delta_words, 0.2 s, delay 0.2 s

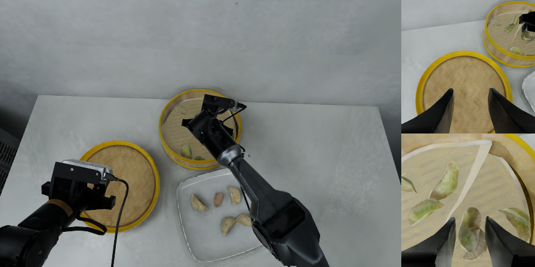R 20 711 360, 7 90 44, 98 2 -21, 35. L -236 563 157, 12 73 67, 98 3 -21, 39. Camera 777, 0 90 43, 100 1 0

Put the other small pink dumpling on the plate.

R down 18 near 2 tipnear 2 tipright 1 open 1 L right 0 tipaway 0 open 1
